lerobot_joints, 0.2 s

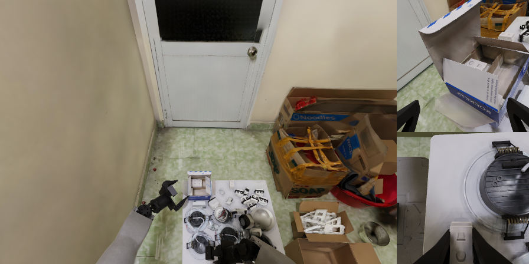R joints 1 -27 48 83 21 -15 43, 305 -5 31, 0 54 -84, 100 0 0, 21. L joints 5 17 -19 -56 -3 -28 30, 578 147 100, 66 -70 -28, -75 -61 -24, 89. Torso joints -275. Base. Camera 161 61 985, 66 1 -75, 1 -100 0
{"right_j1.pos": 0.8, "right_j2.pos": -27.1, "right_j3.pos": 48.1, "right_j4.pos": 82.9, "right_j5.pos": 20.9, "right_j6.pos": -15.3, "right_j7.pos": 42.8, "right_grip.pos": 23, "left_j1.pos": 5.5, "left_j2.pos": 17.4, "left_j3.pos": -18.6, "left_j4.pos": -55.7, "left_j5.pos": -3.1, "left_j6.pos": -27.8, "left_j7.pos": 30.3, "left_grip.pos": 99, "t1.pos": -275.0, "forward.pos": 0.0, "left.pos": 0.0, "turn_left.pos": 0.0}

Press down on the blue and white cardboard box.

{"right_j1.pos": 0.8, "right_j2.pos": -27.1, "right_j3.pos": 48.1, "right_j4.pos": 83.0, "right_j5.pos": 21.1, "right_j6.pos": -15.3, "right_j7.pos": 42.8, "right_grip.pos": 16, "left_j1.pos": 5.5, "left_j2.pos": 17.4, "left_j3.pos": -18.6, "left_j4.pos": -55.7, "left_j5.pos": -3.1, "left_j6.pos": -27.8, "left_j7.pos": 30.3, "left_grip.pos": 99, "t1.pos": -275.0, "forward.pos": 0.0, "left.pos": 0.0, "turn_left.pos": 0.0}
